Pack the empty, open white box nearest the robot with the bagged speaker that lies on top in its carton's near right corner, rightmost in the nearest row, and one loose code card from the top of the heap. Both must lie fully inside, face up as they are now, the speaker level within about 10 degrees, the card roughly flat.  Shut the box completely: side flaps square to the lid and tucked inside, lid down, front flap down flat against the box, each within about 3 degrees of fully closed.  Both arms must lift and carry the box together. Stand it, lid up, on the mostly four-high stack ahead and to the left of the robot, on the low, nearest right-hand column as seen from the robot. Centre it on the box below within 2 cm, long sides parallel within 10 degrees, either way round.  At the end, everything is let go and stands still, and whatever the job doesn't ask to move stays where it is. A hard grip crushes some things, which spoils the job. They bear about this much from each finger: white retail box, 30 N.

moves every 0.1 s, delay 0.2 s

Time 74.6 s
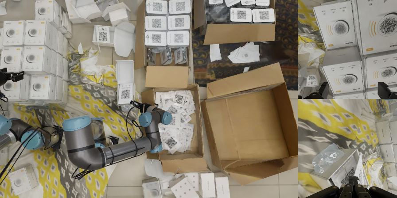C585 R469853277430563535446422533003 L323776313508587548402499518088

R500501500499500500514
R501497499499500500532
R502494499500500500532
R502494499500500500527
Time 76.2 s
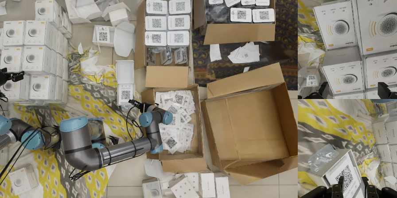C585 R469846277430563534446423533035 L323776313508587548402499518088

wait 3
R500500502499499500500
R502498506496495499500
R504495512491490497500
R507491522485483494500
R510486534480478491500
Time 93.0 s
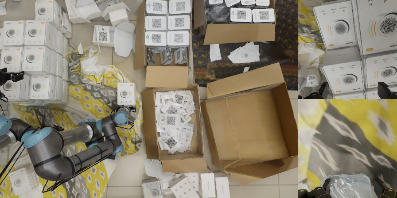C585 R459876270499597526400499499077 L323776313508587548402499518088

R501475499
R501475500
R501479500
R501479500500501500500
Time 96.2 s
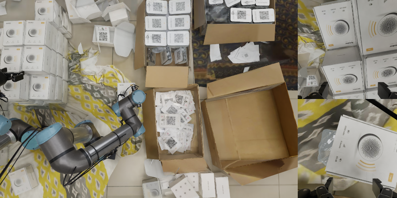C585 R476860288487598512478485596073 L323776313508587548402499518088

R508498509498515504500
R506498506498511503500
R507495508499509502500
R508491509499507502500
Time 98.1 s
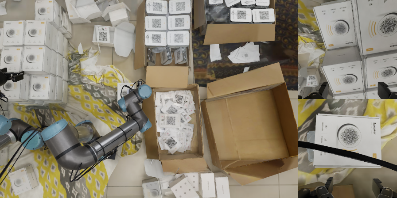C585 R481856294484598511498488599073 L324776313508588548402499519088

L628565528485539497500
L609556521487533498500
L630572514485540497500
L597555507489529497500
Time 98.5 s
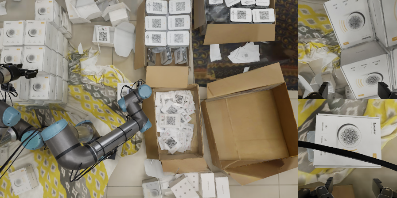C585 R481856294484598511498488599073 L350789321521592534411504545088

L621572498486537496500
L592557495490528496500
L617576483487537495500
L589560484490528496500
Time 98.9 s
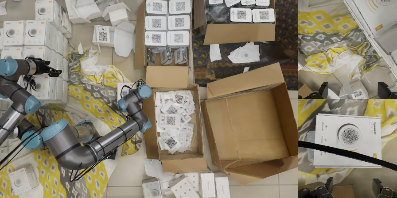C585 R481856294484598511498488599073 L373802322530593519425512565088

L611579470487536494500
L584562474489528495500
L600579458487534493500
L575562465490526494500
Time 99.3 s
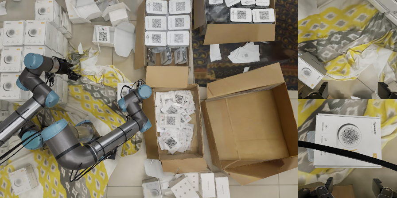C585 R481856294484598511498488599073 L400820318538593498448523582088

L585576451487531492500
L587584439486533491500
L569568448488527493500
L565569443488527492500
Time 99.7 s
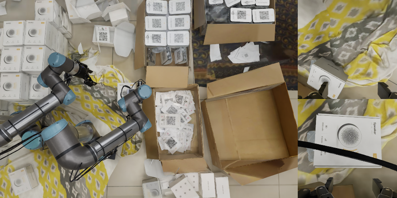C585 R481856294484598511498488599073 L419835309541590482468532589088

L554561446489524493500
L542551454491519494500
L528536467494514496500
L517522479496508497500
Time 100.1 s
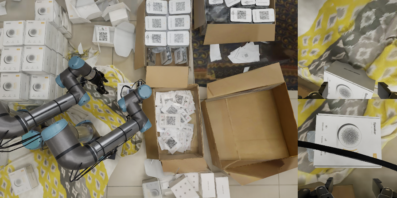C585 R481856294484598511498488599073 L434851296540584464491542590088

L508512489498504498500
L504506494
L502503497
L501502498
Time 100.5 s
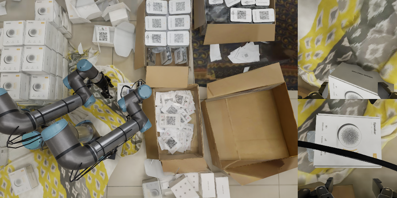C585 R481856294484598511498488599073 L438856292540582459498545589088

hold
hold
hold
hold
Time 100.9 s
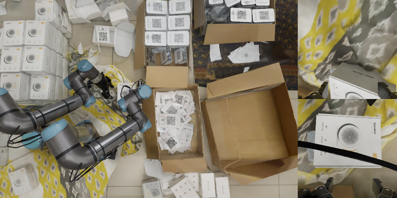C585 R481856294484598511498488599073 L439857291540582459498545589088

hold
R499506500 L500503500500502503468
R497512499 L501507500500503506468
R496517499 L502510500500504508468
R495522498 L504512500500505510490
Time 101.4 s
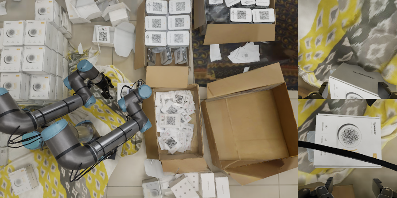C585 R481857294485598512498488599073 L439858291538583458498546589081

R495521498 L504512499500505509482
R495522498 L504513499500505509474
R495523499 L504515499500505509477
R495524499 L504517499501505510477
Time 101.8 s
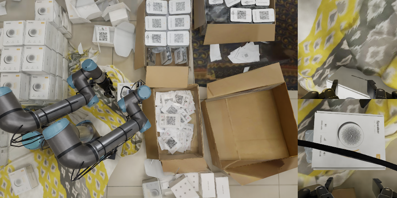C585 R480861293485598512498488599073 L439860291531585457498546589056

R496521499 L504515500501504509477
R496519499 L504517500501503507489
R495516499 L504518500500502504500
R495514500 L504519500500502503500
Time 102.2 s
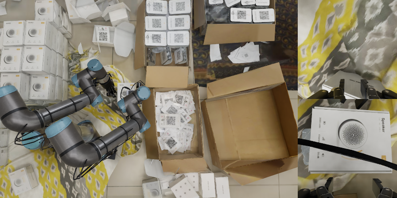C585 R479866293485598512498488599073 L440864291522587456498545589033

R494511500 L505515500
R494509500 L506510501
R493506500 L507504501
R493504500 L508500501
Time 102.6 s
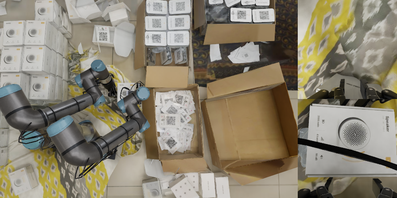C585 R478869293485598512498488599073 L441869290520587456498546589032

R494503500 L507498501
R496502500 L505498501
R495496500 L503492501
R494491500 L502486501
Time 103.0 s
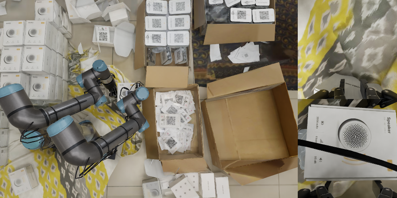C585 R477869293485598512499488599073 L442869291519588456498546589032

R492486499 L501480500
R492484500 L501477501
R492481500 L500474501
R491480500 L500473501
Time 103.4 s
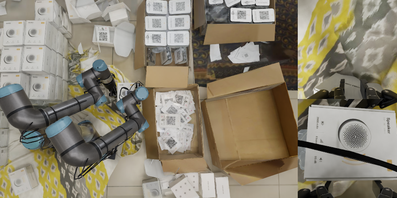C585 R477867293485598512499488599073 L441867290518588455498546589031

R491479500 L500472501
R492481500 L500475501
R493487500 L501480501
R494492500 L502486501
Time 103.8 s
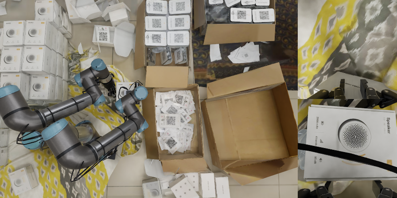C585 R476862293485598512499488599073 L440862290518588455498546589031

R494496500 L503490502
R495499500 L503493502
R495500500 L504494502
R495501500 L504495501
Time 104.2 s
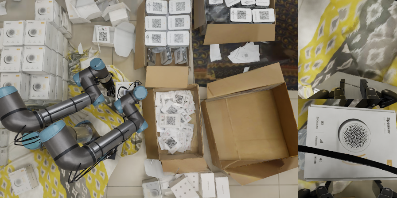C585 R476860293485598512499488599073 L440860290518588455498546589031

R495501500 L504495501
R495501500 L504495501
R495501500 L504495501
R495501500 L504495501
R495501500 L504495501
R495502500 L504495501
R495502500 L504495501
R495502500 L504495501
R490498500 L499492502
R485495501 L494489502
R481492501 L490486502
R477490500 L486484502
R475489500 L484483501
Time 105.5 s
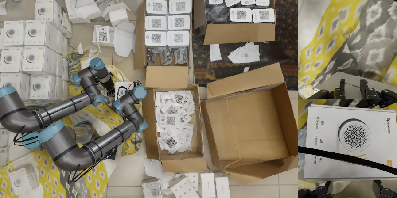C585 R474858293486598512499488599073 L439858290518588455498546589031

R474488500 L483483501
R473488500 L483482502
R478491500 L487485502
R477491500 L487485502
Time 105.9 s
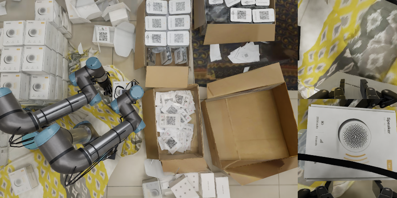C585 R470855293486598512499488599073 L434855291518588455498546589031

R477491500 L487485502
R476490500 L485484502
R474489500 L484484502
R473489500 L483483501
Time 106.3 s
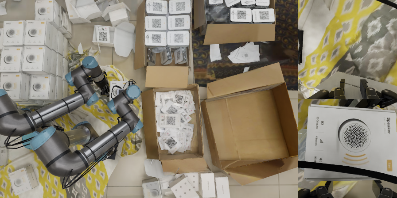C585 R465852293486598512499488599073 L430852291518588455498546589031

R473489500 L483483501
R473488500500500502500 L482483501
R478492499 L487486501
R477491500 L487486502
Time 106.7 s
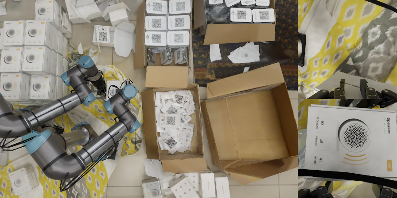C585 R461849293486598512499488599073 L426849291518588455498546589031

R477491500 L487486502
R476490500 L485484502
R474489500500500503500 L484483502
R473488500 L483483502500501498500
